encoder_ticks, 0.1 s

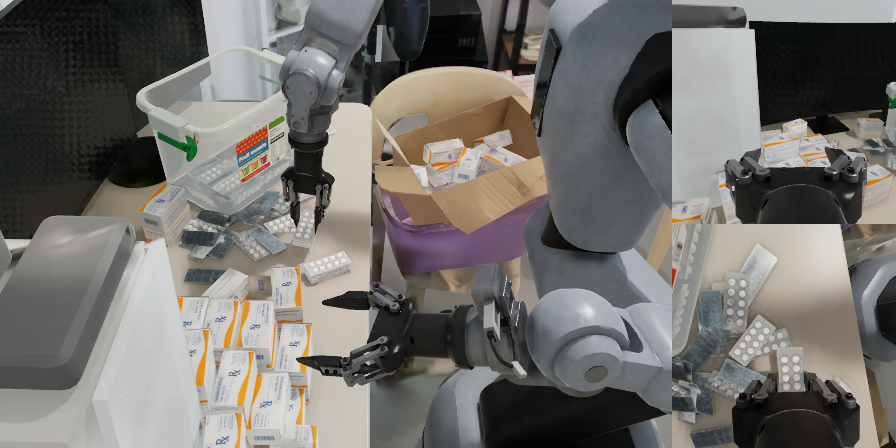R joints -124 -74 63 97 -86 32 14, 462 -78 40, 3 12 -99, -97 25 0, 34. L joints 100 -61 -73 -134 -41 35 22, 416 335 238, 92 -26 -29, -27 -96 1, 90. Camera 365 849 847, 4 -76 -65, -100 -4 0
632,1209,2769,3148,1072,2413,2207,34,3191,1355,1217,519,1578,2441,2294,90

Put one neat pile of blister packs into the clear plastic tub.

636,1210,2769,3149,1075,2411,2207,29,3191,1355,1217,519,1578,2441,2294,90
